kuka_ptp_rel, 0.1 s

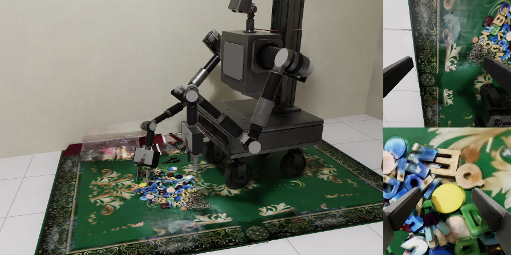R joints 137 -96 -129 -34 36 52 -8, 594 -27 44, 31 33 -89, 52 -84 -14, 59. L joints -111 -87 104 -112 -11 132 -17, 465 407 317, 0 -2 -100, -4 -100 2, 82. Camera 904 1614 945, -32 -88 -34, -94 34 0

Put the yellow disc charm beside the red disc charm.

R: PTP_REL {A1 0.05, A2 -0.27, A3 -0.01, A4 0.91, A5 0.11, A6 -0.62, A7 -0.31}
R: GRIP(57.9)
